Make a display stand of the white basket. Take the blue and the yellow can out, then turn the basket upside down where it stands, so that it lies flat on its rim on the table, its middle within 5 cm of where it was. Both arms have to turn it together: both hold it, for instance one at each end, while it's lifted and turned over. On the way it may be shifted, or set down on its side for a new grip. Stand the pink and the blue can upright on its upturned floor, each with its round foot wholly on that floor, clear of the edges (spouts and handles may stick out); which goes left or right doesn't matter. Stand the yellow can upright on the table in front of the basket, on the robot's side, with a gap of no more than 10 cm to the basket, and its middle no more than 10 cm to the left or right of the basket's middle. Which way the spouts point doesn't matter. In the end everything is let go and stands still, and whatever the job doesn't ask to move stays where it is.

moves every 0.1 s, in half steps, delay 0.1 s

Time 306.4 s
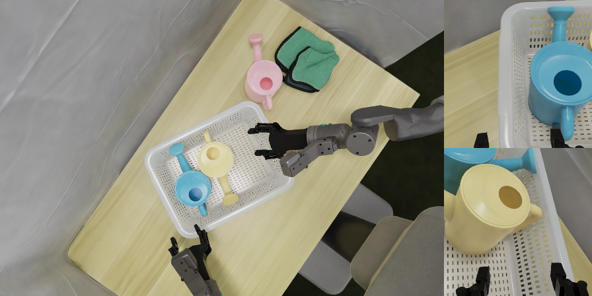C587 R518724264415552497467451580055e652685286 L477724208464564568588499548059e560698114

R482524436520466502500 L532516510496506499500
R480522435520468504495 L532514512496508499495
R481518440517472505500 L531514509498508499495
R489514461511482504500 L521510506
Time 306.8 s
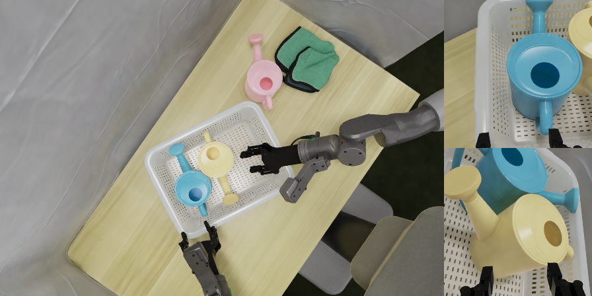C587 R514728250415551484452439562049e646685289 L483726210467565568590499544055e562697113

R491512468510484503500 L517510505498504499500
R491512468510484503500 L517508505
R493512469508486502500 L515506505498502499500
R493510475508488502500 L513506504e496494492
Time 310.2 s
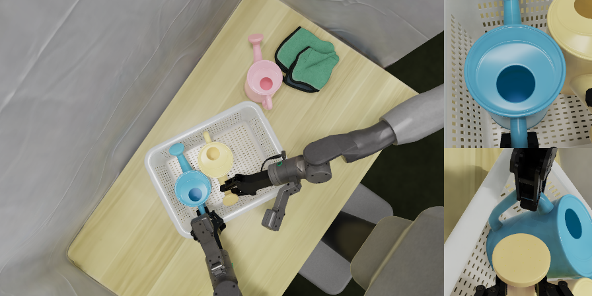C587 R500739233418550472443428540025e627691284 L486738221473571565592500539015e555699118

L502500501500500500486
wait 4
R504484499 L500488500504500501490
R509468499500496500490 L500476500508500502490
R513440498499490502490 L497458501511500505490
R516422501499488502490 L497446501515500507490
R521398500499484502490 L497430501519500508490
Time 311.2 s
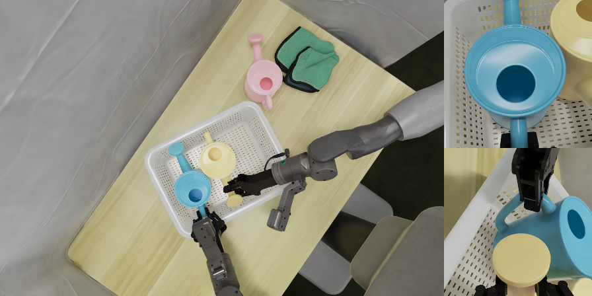C587 R503732232420551468440429538025e629688288 L486732221471566569592500539015e558699117

R525386499501482503490 L498420499520498508490
R542394494501474504490 L496414499522498509490
R559410485501466503490 L497416497522498509490
R565448485501466503490 L484430485518492510490
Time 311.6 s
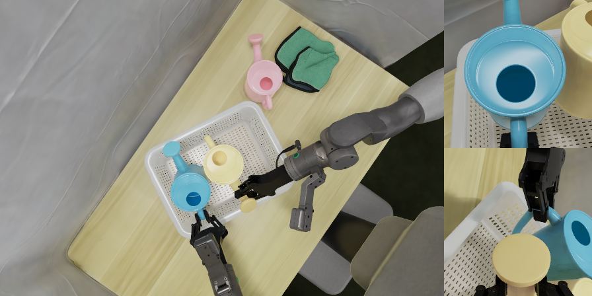C587 R511712230427551454434430527025e632681296 L486716221467554578592499539015e563698115

R563474480501468504490 L477444474516488509490
R546496485502478501490 L480464477511490505490
R547496483500476500490 L473486471508484502490
R561496477500470500490 L462498461506478502490
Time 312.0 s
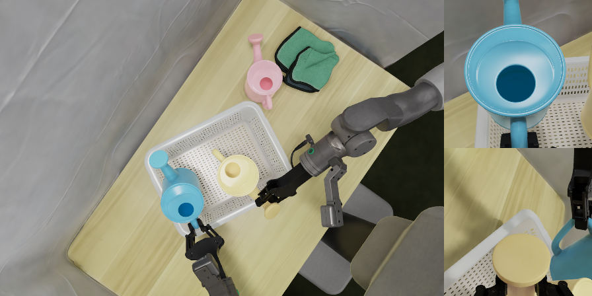C587 R523707226438550440431429512025e637674301 L482707217459544580589500546015e568698115

R546500485502478501490 L470502468502484501490
R548500481500476500490 L469508465500482500490
R563500473500470500490 L460514458500478500490
R547502483501478498490 L469514465500484500490
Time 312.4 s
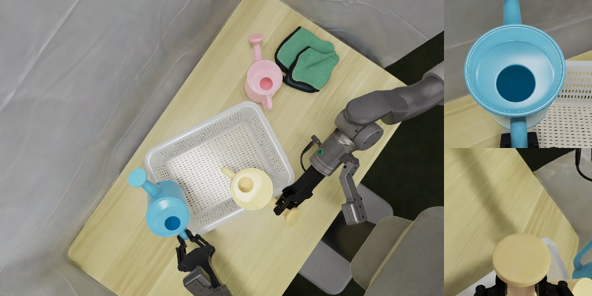C587 R535707222451550429430428498025e640671303 L476708210448543574582500558015e573699117

R550500482501476498490 L469514465500482500490
R561500477500470500490 L460516458500478500490
R547502483500478500490 L470512468502482501490
R548502481500476500490 L469514465500482500490
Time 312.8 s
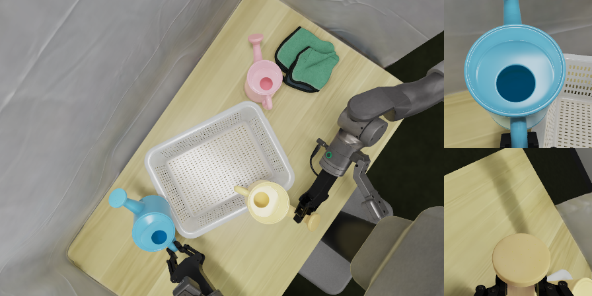C587 R546707218465550421431429485025e641669304 L469711202439543566573499568015e577700120

R562500475500468500490 L460520458498480499490
R548500481500476500490 L466516467498484499490
R547504483500478500490 L469524472495486494490
R561506477500470500490 L466536469493484489490
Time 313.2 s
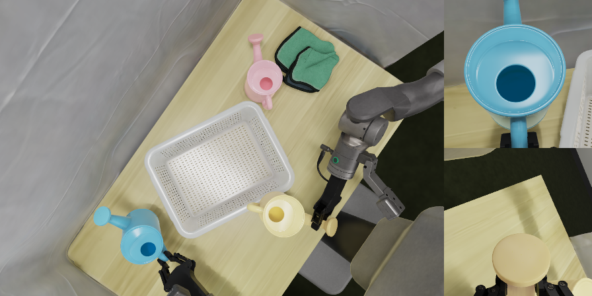C587 R556707214480550416436429473025e641669304 L463715195432545558564500576015e578701123

R548504479500476500490 L470528474494488492490
R533526483500482500490 L481526488494494492490
R532552485500482500490 L484532491491496489490
R534562485499484497490 L483534493490496486490
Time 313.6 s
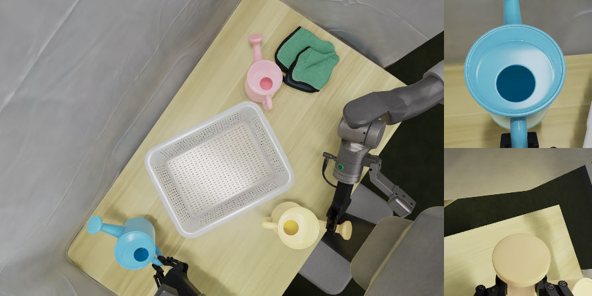C587 R566711211494551414442428462025e640670303 L458723191432553550559499581015e574702125

R518564489499492497490 L485532495490498486490
R502570494 L488532498491500489490
R499566496 L490530499491500489490
R501548496 L492522500494500492490e470498495
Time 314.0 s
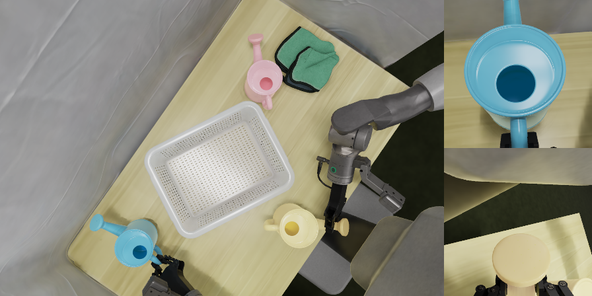C587 R568724210499551414444429458025e639675300 L457729190436562545558499582015e569703126

R501538496 L490518499495500494490e475498492
R499536496 L492522498495502494490
R499532496 L494518500495502494490
R500524494 L496514501
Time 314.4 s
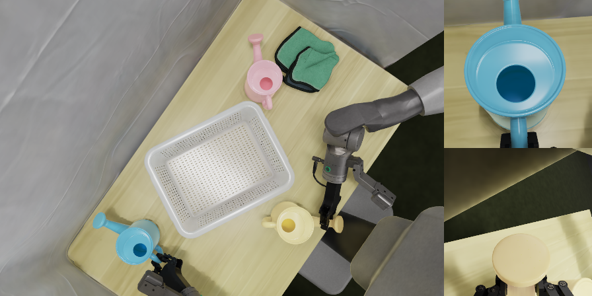C587 R568734210499551414443429458025e638679297 L456735189441569542558499582015e564703126

R502514494 L495506503
R502512494 L496506501498500499490
R501514496 L496506501
R501514496 L496508499499500497490
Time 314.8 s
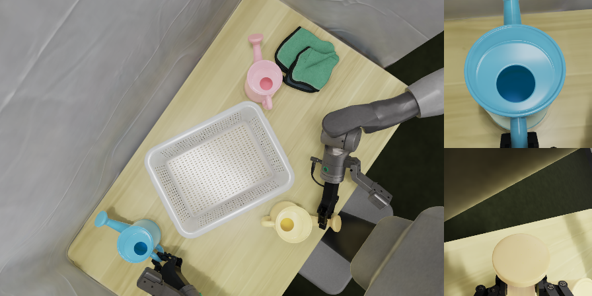C587 R568737210499551414443429459025e638680296 L456738189442570542558500581015e563703126

R501512496 L494508498
R499508496 L496502501
R499508496 L497502503
R501510496 L497504501
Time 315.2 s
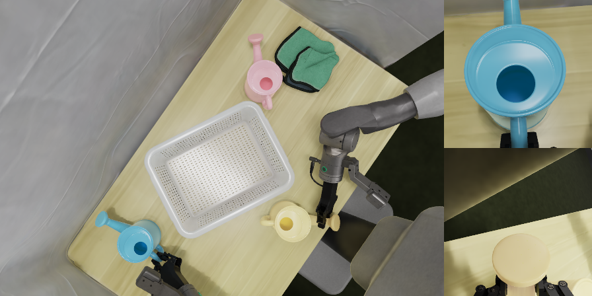C587 R568739210499551414443429459025e637681295 L455739189443571541558500582015e562703126

R501506496 L497504501
R501504498
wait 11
R502502501500500500522 L503502499500500500532
R502502501500500500522 L503502499500500500532
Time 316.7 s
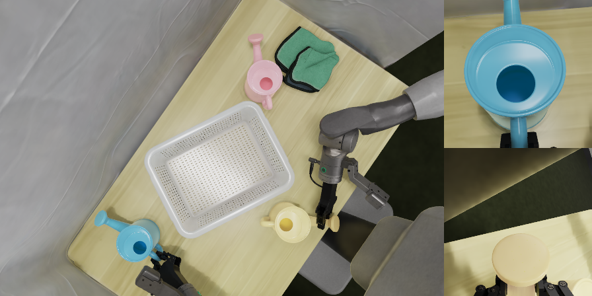C587 R568740210499550414443429459026e637682295 L455739189443571541558500581018e562703126

R500500500500500500518 L500500500500500500525
R499492497 L497494501499500502507
R499492497 L497494501
R499496497 L497494501
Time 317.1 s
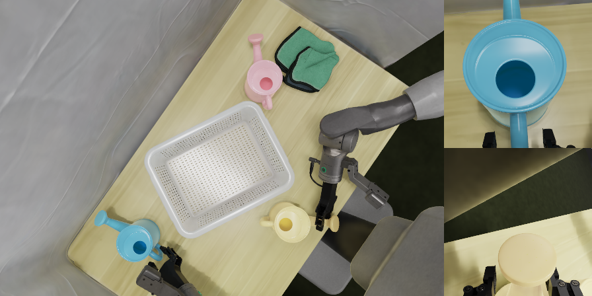C587 R568741210499551414443429459045e637682295 L455740189443571541558500581045e562703126

hold
R499486518 L503494497
R498474539 L508490494
R494472561501506498500 L511488491
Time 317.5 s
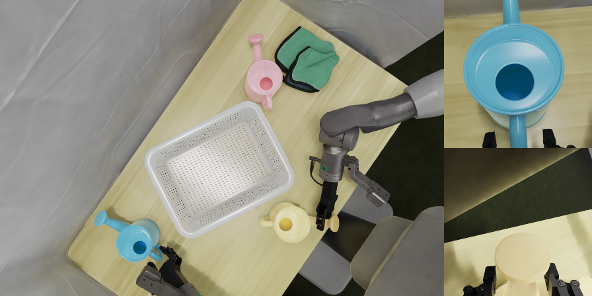C587 R568739212500550413443429459045e638680296 L455739189442571541558500581045e562703126

R488470565501512498500 L513484493
R487470569503512499500 L513484493503500499500
R491480543503508499500 L508490496
R483484543504518495500 L509486497
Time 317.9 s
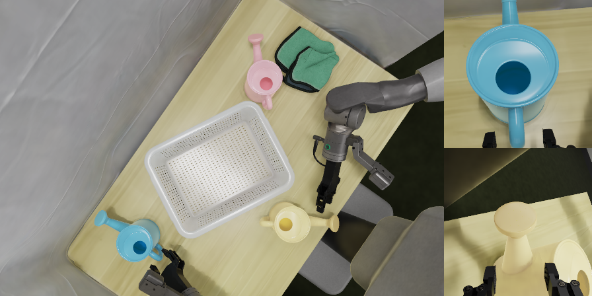C587 R566733224495550413439430463045e641674301 L457736188442570542558500581045e564703125

R473478552502528492500 L512478502503504499500
R480486544502520494500 L508482502e497492482
R479490535502522494500 L505484504502502501500
R471490539501532490500 L508478509502504501500
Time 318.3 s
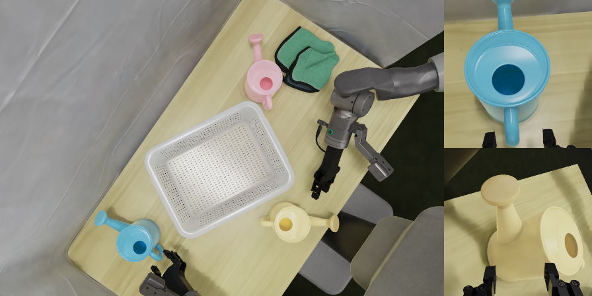C587 R562729232484551416431433473045e646669303 L459732189443570544560498580045e563702123

R467486544499538489500 L507474517503506499500
R468488542499536489500 L500474519504506499500
R470488543499536489500 L497474524506506500500
R470488543499536491500 L497476524504508499500e473494492
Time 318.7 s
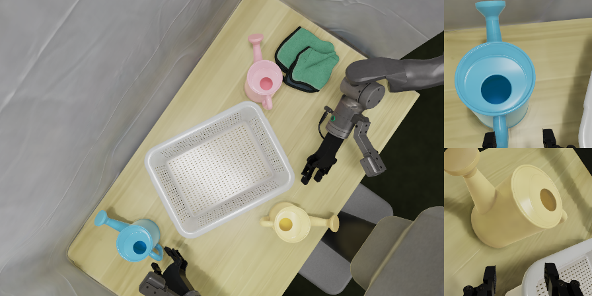C587 R556727240469553421422439490045e650665304 L460728192445569547562496578045e562702123

R472488544497536491500 L496478528504508499500e469494491
R470488543497536489500 L492482525503506499500
R470490543497536489500 L496482526504506499500
R471488541497536491500 L496480528504506499500
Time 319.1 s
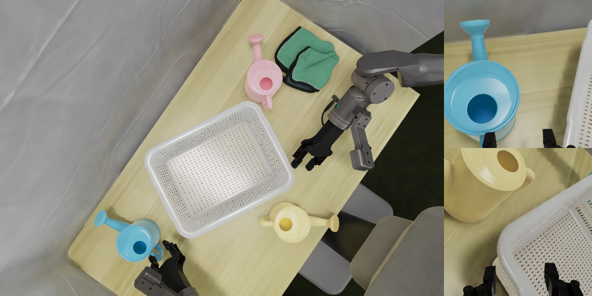C587 R549725250451555432417446516045e655660304 L459723198449568553566492575045e555701122

R472488544496536492500 L494482527505508497500
R470486543494534492500 L493480529505508497500e466492496
R473490540495534490500 L492482525504506499500
R474490538494536492500 L494482525504506499500
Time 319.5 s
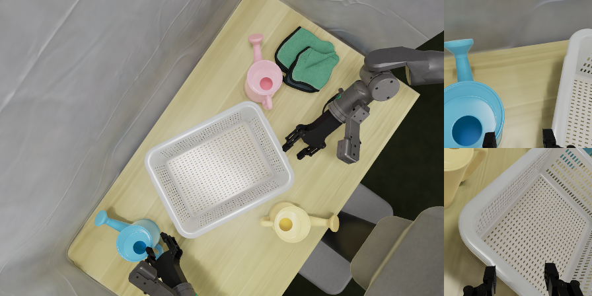C587 R542722259438556445421453539045e658657304 L458719204453566558570488571045e550701123

R478492531492536491500 L496482528505508497500
R481496528492534491500 L494480527505508497500
R485498522492534491500 L492482527505506497500
R488500519490534491500 L494482527505506497500e466486496
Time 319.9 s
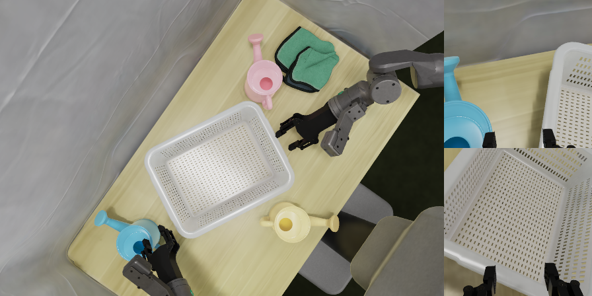C587 R537721266429558459432460562045e659656304 L457715209457565563573484567045e545700125

R493502510488532490500 L496482528503508497500e463482491
R493504508488534490500 L491482522502506501500
R494506505488534492500 L494480527504506499500
R496506501486532491500 L496482528505508497500
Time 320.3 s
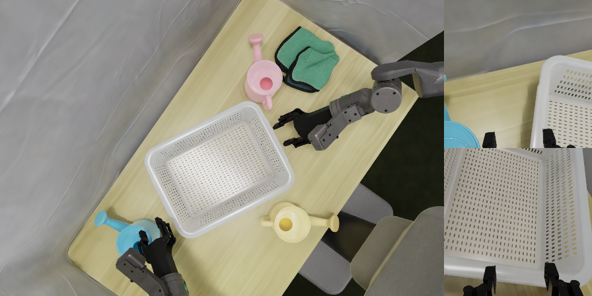C587 R535722269425560474448470580045e660657303 L456711215461563567576481563045e538698125

R496506501486532491500 L494482527503508497500e461480496
R495504503487534494500 L494482525503506497500e460478494
R495506503485534495500 L490484524503506497500
R495506503485532495500 L491486529503508497500
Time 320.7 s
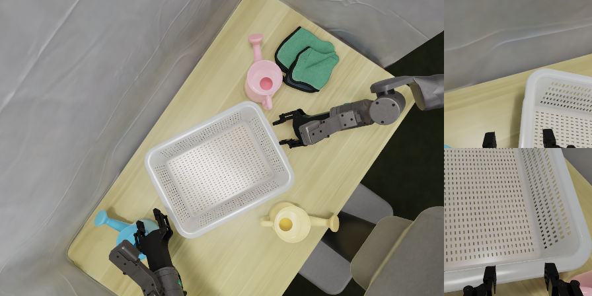C587 R534723271423563487469481593045e661662301 L456708221466562571578477558045e532695125

R495506503487534496500 L492490531501510496500
R495506503487534496500 L494494532502510494500e459472498
R496506501485532495500 L495500530502508494500e458468493
R495504503484534497500 L490508524497508495500
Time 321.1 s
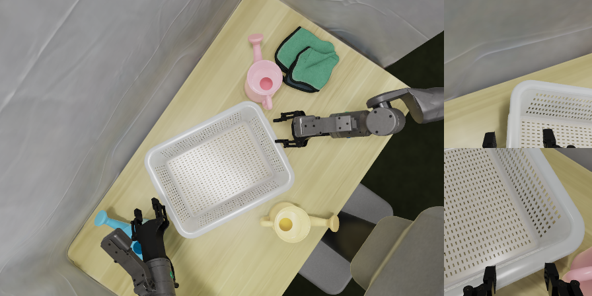C587 R533725273424565500493492599045e660669297 L455706228474561574581472552045e525691127

R495504503484534499500 L495516524497510495500
R495506503484534497500e489544467 L493518523497508495500
R494506505486534498500 L494526519495506494500
R493504502485534500500 L497528518495506494500e468468496
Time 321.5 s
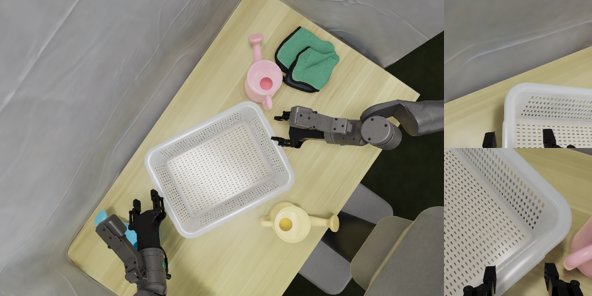C587 R533726275427567513519502598045e658679290 L454709232481564575583470547045e519686128

R495506503485534502500 L498530514495506496500e469466491
R494508505485536502500 L492536504492506500500
R496510505485536502500 L500534508495506496500
R494508505485534502500 L498534508495504496500
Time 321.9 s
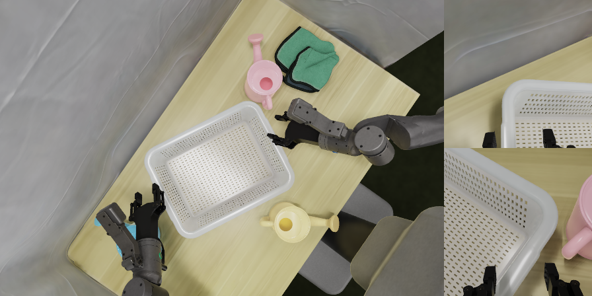C587 R532727276431568523540510591045e655687283 L454714235485566574584469544045e514682128

R496508505485536502500 L498532508495504496500
R494508506485536502500 L499532510495504496500e481480509
R495510503484534504500 L499532510494504498500e479478508
R496508505486532504500e477536424 L497532503492504500500
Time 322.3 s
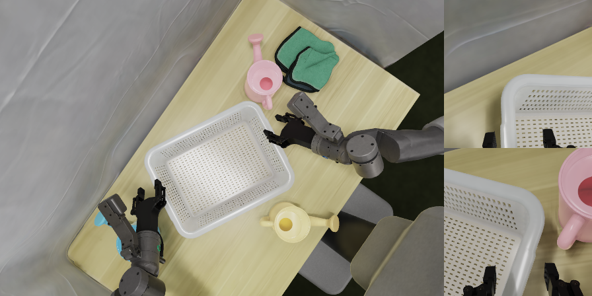C587 R531728277438570534564521574045e650696271 L454722238490569572585468542045e511680130

R499508504491522501500e485528433 L497520501494504498500
R499508502492518500500 L499514504
R501506504494518500500 L498514506498502499500
R499504504493518502500 L501516504
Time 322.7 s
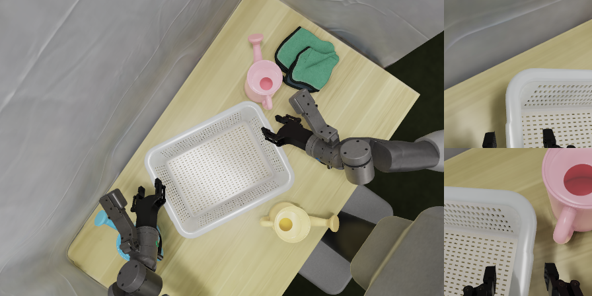C587 R530729278443572539574526561045e646701260 L453726238492571570586469542045e509678132

R499506504493516502500e486514443 L499514504499502497500
R499504504496512501500e490512443 L499510502e489486503
R502508501496512501500 L499510504498502499500e487484502
R501506504496514501500 L496512499
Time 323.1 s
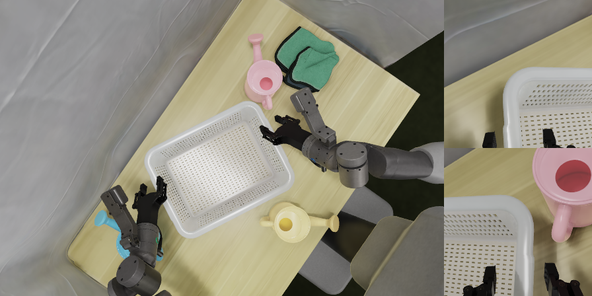C587 R530729279445572542580529553045e643703251 L454728239494572569586468540045e508677133

R501506503496512501500e488506459 L497510501496500499500
Re494504467 L499506502
R503506499 L499502502
R502504501
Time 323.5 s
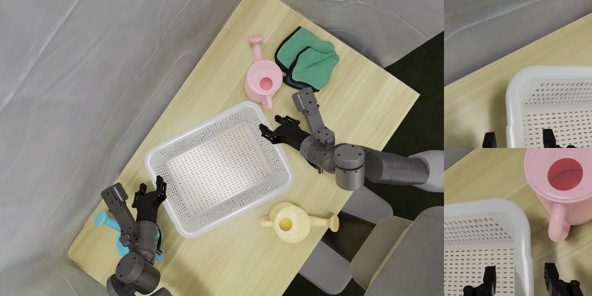C587 R530729279447573544583531547045e642704246 L453730240494573568586469541045e507676134

hold
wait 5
R494512505497500497500 L500510506496500501500
R488522511495500494500 L500522515492500500500
R482526517494500492500 L499528523490502499500
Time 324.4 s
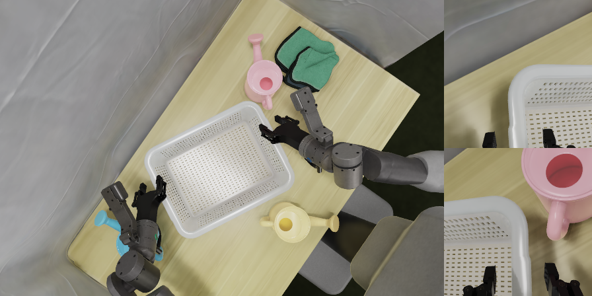C587 R530731279448574543583530547045e641704246 L453731240494574567586470541045e507676135

R480526517494500492500 L497528522490500499500
R488514513e477502493 L498518514
R491512510497500497500e482502490 L499514510496500499500
R489516507495500496500 L497516510494500500500e490488518
